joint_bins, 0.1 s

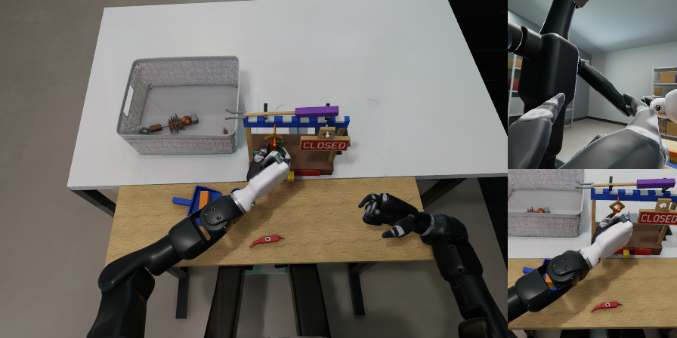R joints -23 -41 21 27 69 -6 71, 347 -242 205, -46 73 50, 86 50 6, 64, tips 2 77 170, 3 155 186, -10 96 122, -27 101 119, -48 106 117. L joints -50 19 -55 8 136 3 1, 552 -45 193, 100 -5 8, -5 -100 3, 15, tips -4 107 162, -3 144 171, 7 109 114, 24 112 115, 42 111 114. Camera 146 -12 862, 45 2 -89, -4 -100 -4

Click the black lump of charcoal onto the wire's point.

128 128 128 128 128 128 128 191 128 128 128 128 128 128 128 128 128 128 128 128 128 128 128 128 128 128 127 128 127 128 0 128 128 128 128 128 128 128 128 128 128 128 128 128 128 128
